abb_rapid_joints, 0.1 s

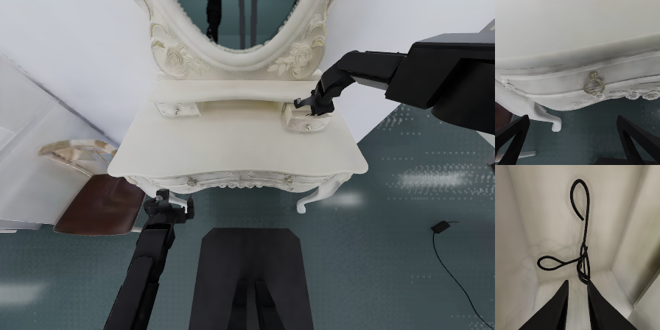R joints -80 28 100 -50 -34 54 39, 711 -268 50, 25 -13 -96, 97 7 24, 21. L joints -35 -8 6 116 1 3 -23, 363 285 -40, 84 13 -52, 5 -99 -16, 99. Torso joints 100. Base. Camera 216 23 466, 49 0 -87, 1 -100 0
T_ROB_R: MoveAbsJ [-80.2,28.0,100.2,-50.0,-33.7,54.4,39.2], vmax, fine, tool0;
T_ROB_R: g_MoveTo 20.9;
T_ROB_L: MoveAbsJ [-35.2,-8.5,5.8,115.9,1.4,2.6,-23.5], vmax, fine, tool0;
T_ROB_L: g_MoveTo 98.8;
Set_torso [100.0];
Set_base [0.0,0.0,0.0];

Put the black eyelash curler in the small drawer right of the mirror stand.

T_ROB_R: g_MoveTo 21.8;
